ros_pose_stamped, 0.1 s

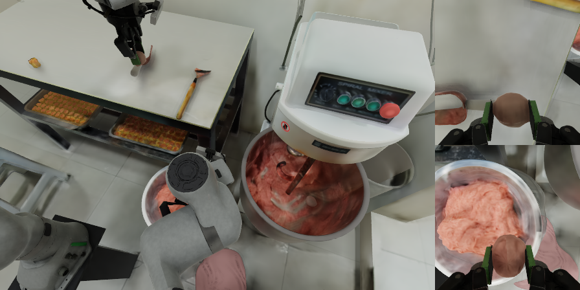R 236 57 705, 21 6 -98, -4 -100 -6, 42. L 543 334 944, 3 -5 -100, -98 -17 -2, 48. Camera 40 -43 1353, 51 12 -85, 24 -97 0
right_pose: {position: {x: 0.2360, y: 0.0569, z: 0.7053}, orientation: {x: -0.994, y: 0.023, z: -0.105, w: 0.030}}
right_gripper: {position: 0.0423}
left_pose: {position: {x: 0.5429, y: 0.3336, z: 0.9441}, orientation: {x: 0.766, y: -0.642, z: 0.028, w: 0.012}}
left_gripper: {position: 0.0477}

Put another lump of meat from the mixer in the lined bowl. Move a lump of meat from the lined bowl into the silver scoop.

right_pose: {position: {x: 0.2373, y: 0.0883, z: 0.6933}, orientation: {x: -0.993, y: -0.056, z: -0.087, w: 0.056}}
right_gripper: {position: 0.0417}
left_pose: {position: {x: 0.5852, y: 0.3617, z: 0.9371}, orientation: {x: 0.774, y: -0.633, z: 0.002, w: -0.001}}
left_gripper: {position: 0.0481}
